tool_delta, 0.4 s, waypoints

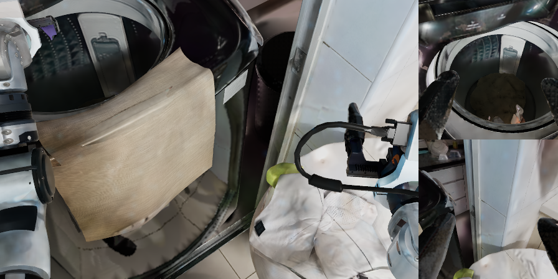R 217 402 286, 9 16 98, 100 0 -9, 73. L -293 461 501, -22 52 82, 97 0 26, 76. Camera 1176, 0 84 54, 100 0 0

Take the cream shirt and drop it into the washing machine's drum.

done
